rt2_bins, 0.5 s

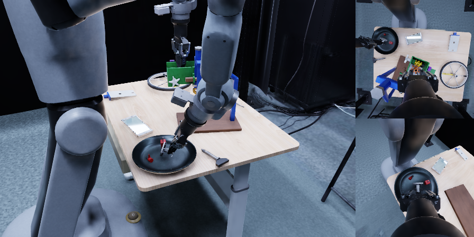R 261 -128 39, -28 43 -86, 56 80 22, 14. L 411 139 209, -1 -3 -100, -7 100 -3, 27. Camera -24 -905 628, 33 81 -49, 93 -38 -1

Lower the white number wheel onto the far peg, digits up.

0 138 122 162 153 116 90 255 121 100 187 105 128 136 105
